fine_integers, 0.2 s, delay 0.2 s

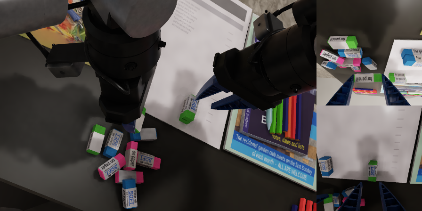R 411 -84 74, -4 10 -99, 1 -99 -10, 29. L 340 22 60, -10 -53 -84, 100 -4 -9, 44. Camera 34 275 708, 43 -36 -83, 25 -83 49
41055,-8381,7419,-30381,-211,667,2888,34025,2232,5951,19486,19267,-6544,4394

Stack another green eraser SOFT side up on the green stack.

35304,-9242,16182,-22899,-2067,3813,2914,32878,895,10335,23344,9636,-3414,3310
